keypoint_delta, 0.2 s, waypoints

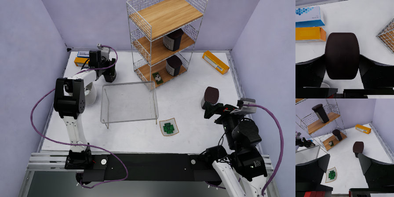R 283 653 337, -2 9 100, 96 27 -1, 91. L -260 860 698, 17 62 77, 98 0 -21, 77. Camera 940, -1 87 49, 100 2 0

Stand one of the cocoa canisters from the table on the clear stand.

R500500500501499500501499500 L500473499460500508540501492
